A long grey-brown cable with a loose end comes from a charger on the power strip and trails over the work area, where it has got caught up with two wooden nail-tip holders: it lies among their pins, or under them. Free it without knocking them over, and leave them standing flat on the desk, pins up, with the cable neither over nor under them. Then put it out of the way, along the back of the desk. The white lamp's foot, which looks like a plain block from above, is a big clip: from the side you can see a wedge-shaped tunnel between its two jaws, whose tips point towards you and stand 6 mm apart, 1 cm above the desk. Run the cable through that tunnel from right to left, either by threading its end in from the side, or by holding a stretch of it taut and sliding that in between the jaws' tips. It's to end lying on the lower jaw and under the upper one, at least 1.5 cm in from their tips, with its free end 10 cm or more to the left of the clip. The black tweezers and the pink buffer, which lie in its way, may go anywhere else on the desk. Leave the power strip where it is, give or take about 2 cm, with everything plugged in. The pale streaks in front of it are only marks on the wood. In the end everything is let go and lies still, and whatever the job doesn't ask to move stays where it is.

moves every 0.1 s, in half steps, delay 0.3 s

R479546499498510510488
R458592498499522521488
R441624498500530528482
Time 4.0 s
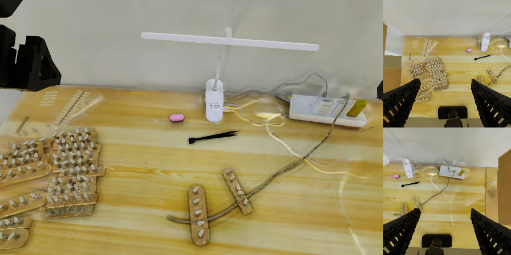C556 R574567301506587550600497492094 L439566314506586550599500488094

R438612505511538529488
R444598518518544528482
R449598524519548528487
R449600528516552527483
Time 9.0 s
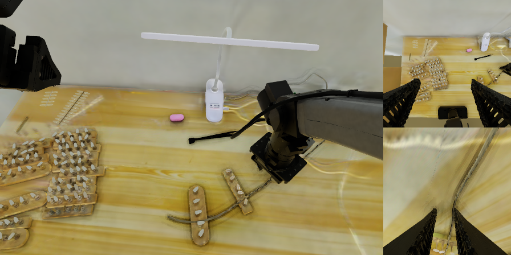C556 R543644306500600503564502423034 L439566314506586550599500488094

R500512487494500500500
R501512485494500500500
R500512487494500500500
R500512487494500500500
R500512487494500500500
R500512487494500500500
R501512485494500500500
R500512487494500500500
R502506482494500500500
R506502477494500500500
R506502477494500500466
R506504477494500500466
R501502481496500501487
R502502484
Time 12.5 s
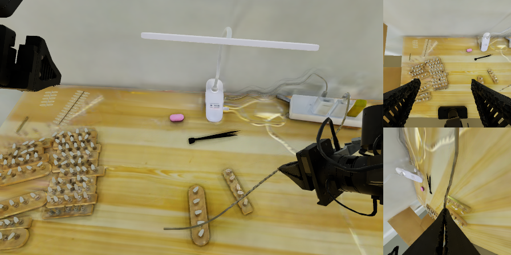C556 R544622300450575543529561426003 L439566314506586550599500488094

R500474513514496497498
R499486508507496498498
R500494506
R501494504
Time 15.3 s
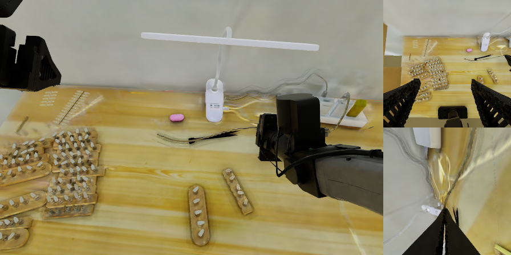C556 R540629332492566575490574434003 L439566314506586550599500488094

R523486506508516496498
R519488505508512496498
R514490503505508498498
R509494499
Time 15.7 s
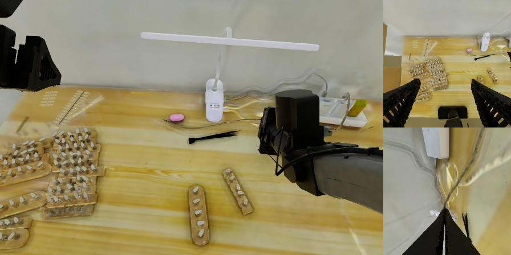C556 R543627335500562579484578439003 L439566314506586550599500488094

R503498497
R501500496
hold
R499500496
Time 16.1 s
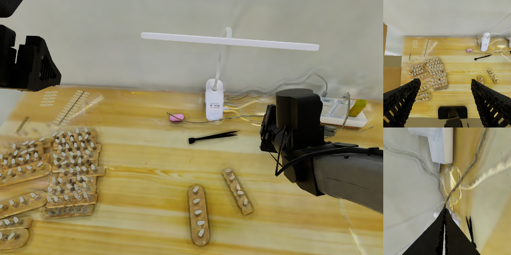C556 R545625336504560580482579442003 L439566314506586550599500488094

R498500495
R497500497
R499502496
R499504496
R499504496
R497504497
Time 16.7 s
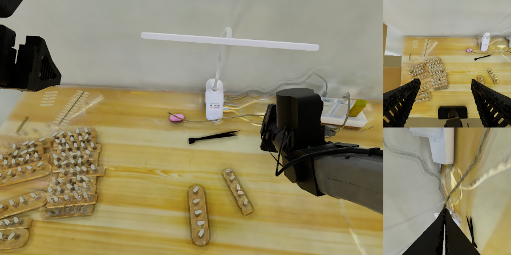C556 R545625336504559581482580442003 L439566314506586550599500488094

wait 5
R499524504491502484498
R500548506483506466498
R502570511474508450498
R507584515468510442498
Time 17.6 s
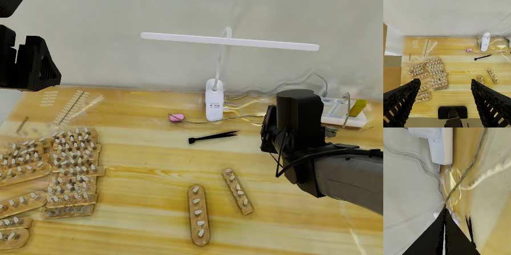C556 R546625335504559580482580442003 L439566314506586550599500488094

R519578513469514440498
R522570510472516443498
R524554515478516456498
R525540520484516469498
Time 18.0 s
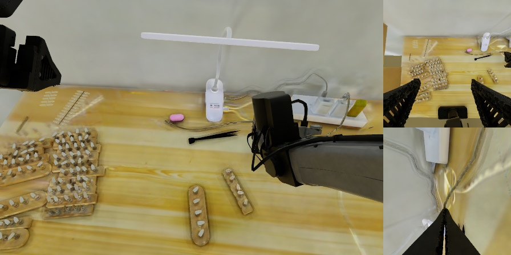C556 R543633338516564575495577436003 L439566314506586550599500488094

R526528527487512478498
R522524532487508483498
R520522533488506487498
R522524532485504488498
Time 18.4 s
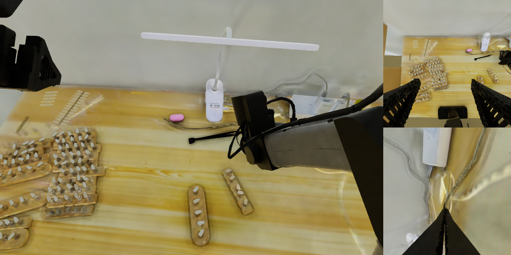C556 R544639342530564570502573432003 L439566314506586550599500488094

R524516522486504493498
R521510512484502498498
R515506505484500503498
R507502505484498509498
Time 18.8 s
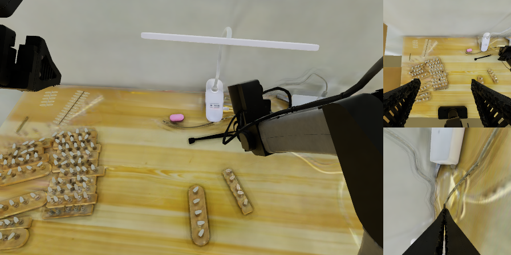C556 R544637349532562571501575434003 L439566314506586550599500488094

R504490506487498512498
R501480509490498516498
R486482508493500514498
R473488509493500512498
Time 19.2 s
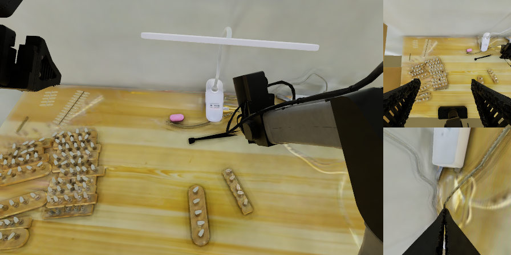C556 R546636351531565569499573432003 L439566314506586550599500488094

R459504506493500506498
R451520501490500503498
R441536498490498498498
R444550496487500495498
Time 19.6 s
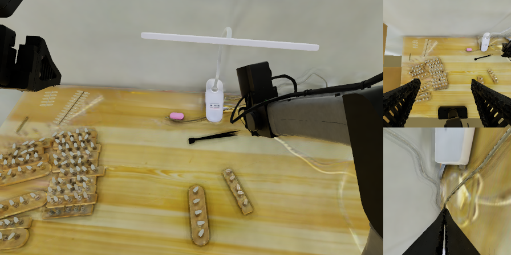C556 R544633353527567569494573432003 L439566314506586550599500488094

R451562493486502493498
R453562494486504491498
R472548494488504491498
R491536495490506492498
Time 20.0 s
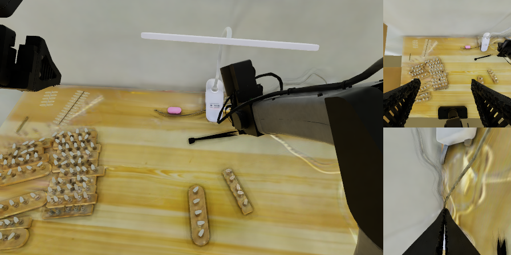C556 R534634355523567570494573432003 L439566314506586550599500488094

R505532493490506492498
R507530494488504491498
R507532494488504491498
R505532493488504491498
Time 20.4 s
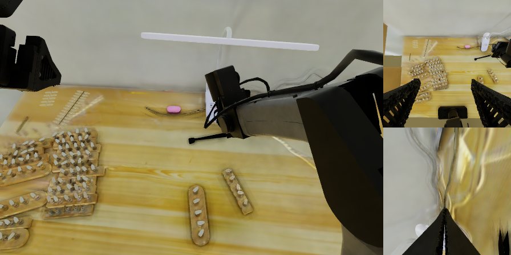C556 R529636355523567570495573432003 L439566314506586550599500488094

R505530491490504492498
R503522491491502495498
R502514490493500495498
R502514490494498498498
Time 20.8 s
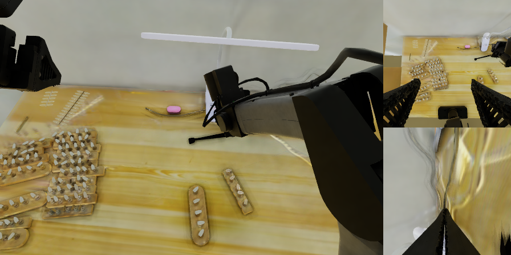C556 R530638355525568569495572431003 L439566314506586550599500488094

R501514492
R500512494
R500512494
R500512494
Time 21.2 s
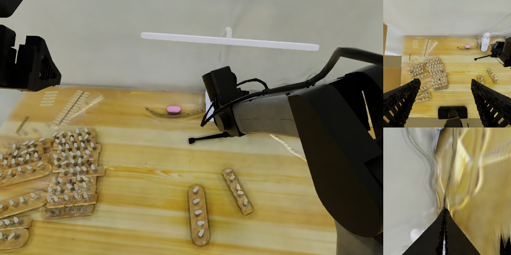C556 R530638355527568568495572430003 L439566314506586550599500488094

R500510494
R500510494
R500510494
R500510494
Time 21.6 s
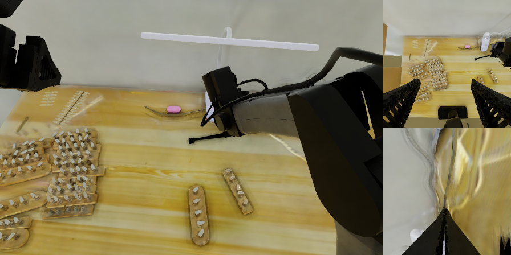C556 R530638355527568568495571430003 L439566314506586550599500488094

R500510494
R500510494
R500508494
R500508494
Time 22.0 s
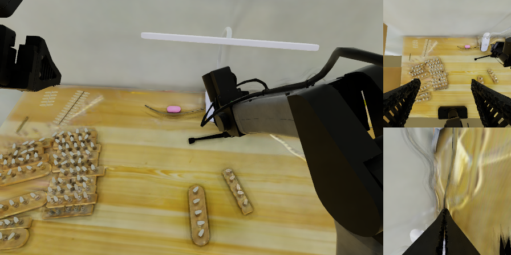C556 R530639355527568568495571430003 L439566314506586550599500488094

R499508496
R499506496
R499506496
R499506496
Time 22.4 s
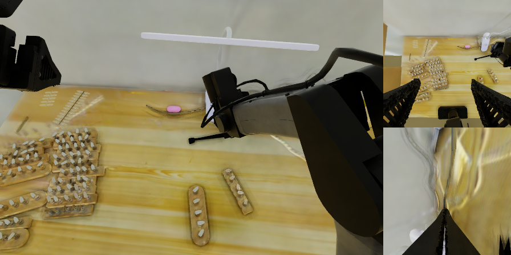C556 R530639355527568568495572430003 L439566314506586550599500488094

R499506496
R501506496
R501506496
R499506496
R501506496
R501504496
R501504496
R501504496
R501504496496500499516
R501504496496500499516
R501502498498500499511
R500488506
R500486506
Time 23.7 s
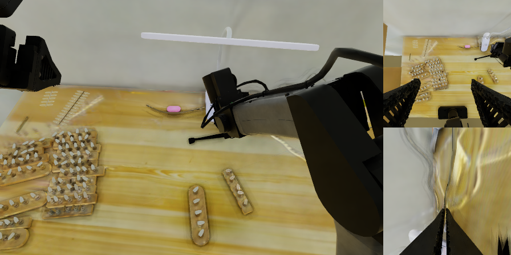C556 R530640354527569567496570429011 L439566314506586550599500488094

R500486506
R493472489
R488456474
R494448447504502501506
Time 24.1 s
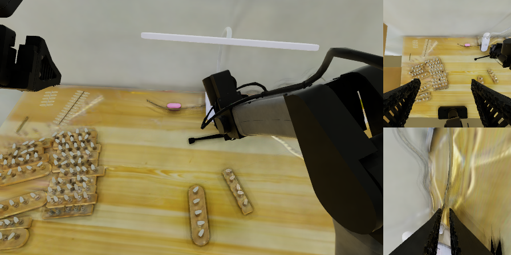C556 R530641353527570566496569428017 L439566314506586550599500488094

R498438429506502502506
R503430433511504504500
R512424443517506506508
R516418450522508510508
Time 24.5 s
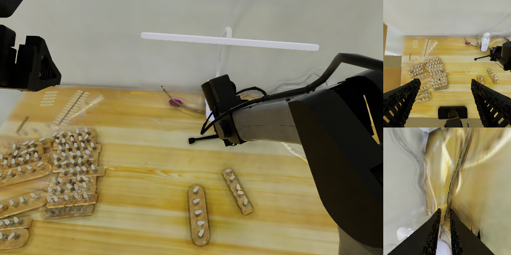C556 R530642346527573563499565424020 L439566314506586550599500488094

R517414453527508512500
R507416481529508513500
R506420483525494518500
R508422477521482525500
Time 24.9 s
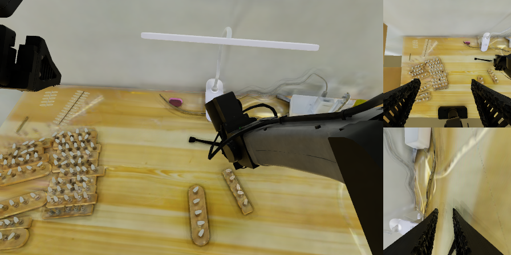C556 R534640330528576558502560420029 L439566314506586550599500488094

R507426486521482523500
R507420494521478525507
R503426499520474522507
R506434489516472521500
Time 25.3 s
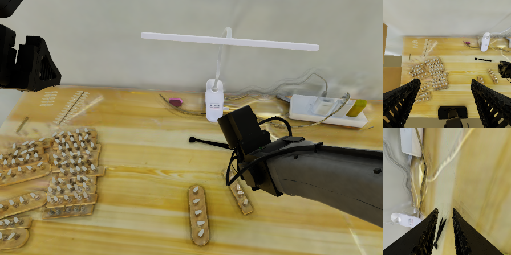C556 R537637318521579558504558419029 L439566314506586550599500488094

R499438502517480517500
R495440509518482515500
R497444509519484513500
R504442508519486513500
